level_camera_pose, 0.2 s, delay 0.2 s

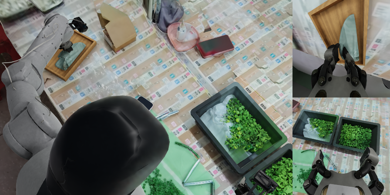R 374 1212 240, 57 58 58, 73 -3 -68, 121. L -360 1386 913, -9 96 27, 65 26 -71, 8. Camera 1451, 0 90 43, 100 0 0
R594803310557558558573497432121 L410847478491596527565526429008

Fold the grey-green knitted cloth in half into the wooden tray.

L409850479491596527565526429000
